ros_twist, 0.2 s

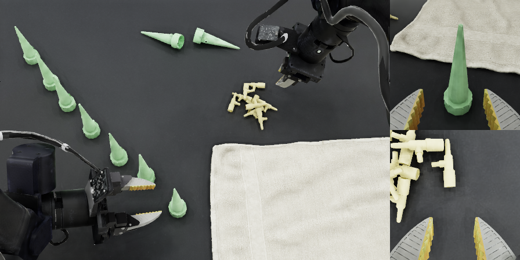R 463 -175 47, 9 30 -95, 96 -26 1, 28. L 217 76 62, 17 -93 -32, -98 -19 1, 43. Camera -15 1 716, 48 0 -88, -4 -100 -2

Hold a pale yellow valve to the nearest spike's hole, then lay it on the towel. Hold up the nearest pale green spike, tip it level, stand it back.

right_twist: {linear: {x: 0.008, y: 0.004, z: -0.008}, angular: {x: 0.00, y: 0.05, z: 0.05}}
right_gripper: {position: 0.028}
left_twist: {linear: {x: -0.003, y: -0.001, z: 0.002}, angular: {x: -0.01, y: -0.02, z: -0.01}}
left_gripper: {position: 0.042}
